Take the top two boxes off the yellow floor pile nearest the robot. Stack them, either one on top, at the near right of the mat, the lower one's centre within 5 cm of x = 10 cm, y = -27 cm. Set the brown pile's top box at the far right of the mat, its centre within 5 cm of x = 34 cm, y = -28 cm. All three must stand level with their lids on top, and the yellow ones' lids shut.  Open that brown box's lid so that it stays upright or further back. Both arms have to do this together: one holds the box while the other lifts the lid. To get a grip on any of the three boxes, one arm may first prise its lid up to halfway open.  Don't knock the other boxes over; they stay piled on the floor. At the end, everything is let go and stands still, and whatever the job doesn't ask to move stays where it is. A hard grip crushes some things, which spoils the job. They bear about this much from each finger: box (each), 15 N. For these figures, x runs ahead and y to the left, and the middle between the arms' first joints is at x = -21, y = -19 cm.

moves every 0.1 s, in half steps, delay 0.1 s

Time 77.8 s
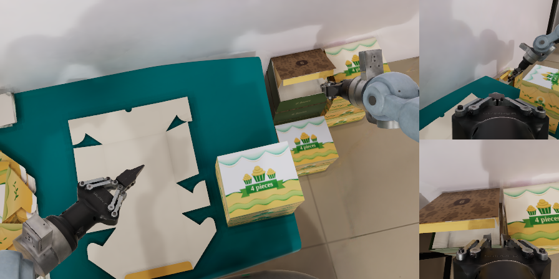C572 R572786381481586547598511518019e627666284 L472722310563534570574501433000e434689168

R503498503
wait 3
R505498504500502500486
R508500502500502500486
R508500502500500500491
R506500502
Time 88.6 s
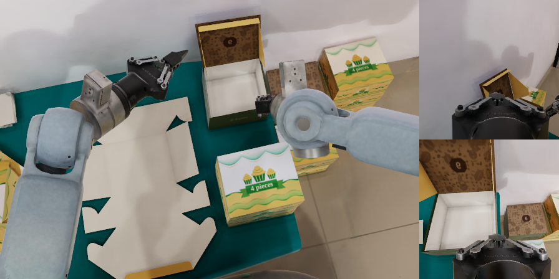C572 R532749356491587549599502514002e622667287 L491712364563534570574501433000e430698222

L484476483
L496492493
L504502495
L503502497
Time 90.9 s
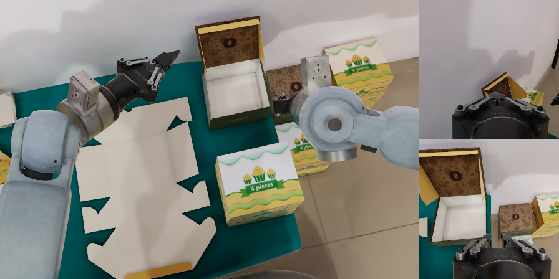C572 R540734350492587548599501514019e631660284 L488708361563534570574501433000e427697220

R507488498
hold
hold
hold
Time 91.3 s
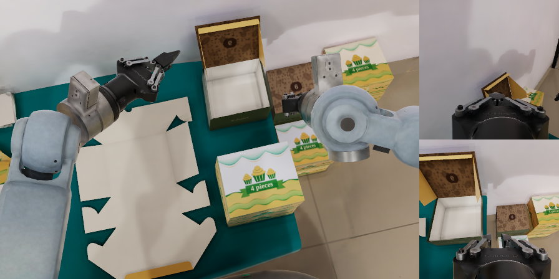C572 R542732350492587549599501514019e634657283 L488708361563534570574501433000e427697220

hold
hold
hold
hold
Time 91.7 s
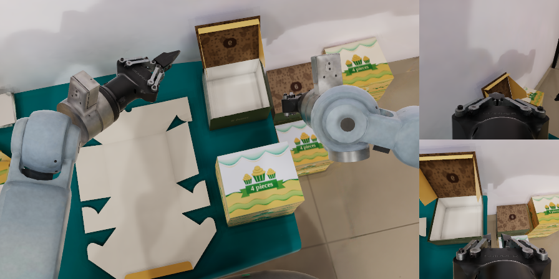C572 R542732349492587549599501514019e634657283 L488708361563534570574501433000e427697220

hold
hold
hold
hold
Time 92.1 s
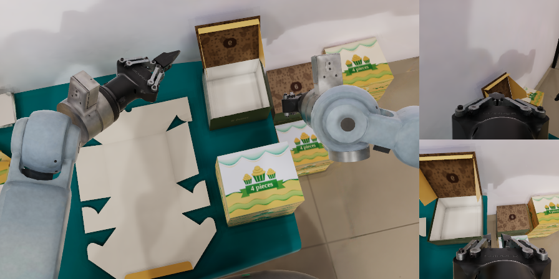C572 R542732349492587549599501514019e634657283 L488708361563534570574501433000e427697220

hold
hold
hold
hold
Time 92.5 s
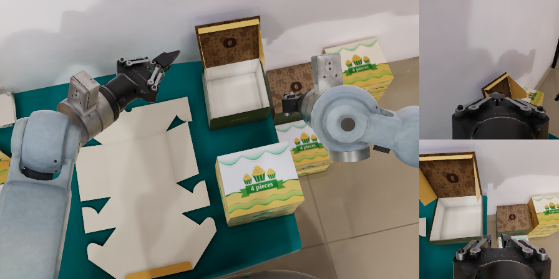C572 R542731349492587549599501514019e634657283 L488708361563534570574501433000e427697220

done
